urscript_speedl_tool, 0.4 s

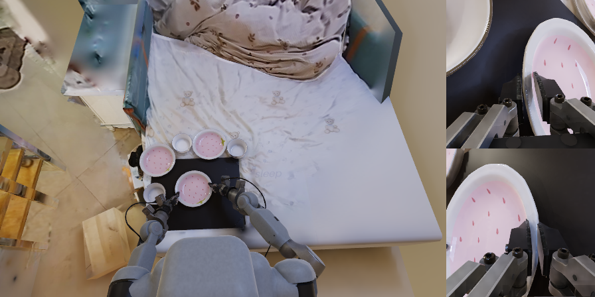R -55 1333 411, -61 64 46, 77 62 16, 10. L -230 1332 355, 25 65 72, 73 -61 30, 12. Camera 1367, 1 90 43, 100 -1 0

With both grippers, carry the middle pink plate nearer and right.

speedl(in_tool([0.013, -0.006, -0.021, 0.00, 0.00, 0.00]), a=5) # right
rq_move(255) # right
speedl(in_tool([0.008, 0.016, -0.018, 0.00, 0.01, 0.00]), a=5) # left
rq_move(255) # left
